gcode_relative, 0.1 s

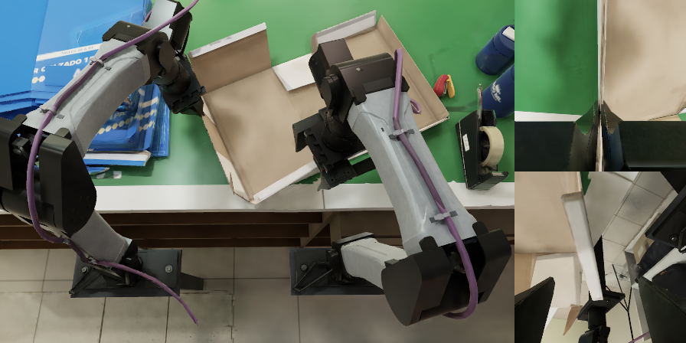R 175 -150 164, -3 -3 -100, -91 -42 4, 83. L 323 78 109, 22 -17 -96, 38 -89 24, 2. Camera -50 -43 796, 32 0 -95, -1 -100 0

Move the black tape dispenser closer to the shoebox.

T1 G91 G1 X0.0 Y-13.1 Z0.6 A-0.6 B-0.7 C2.3 S83.6
T2 G91 G1 X0.0 Y0.0 Z0.0 A0.0 B0.0 C0.0 S0.0
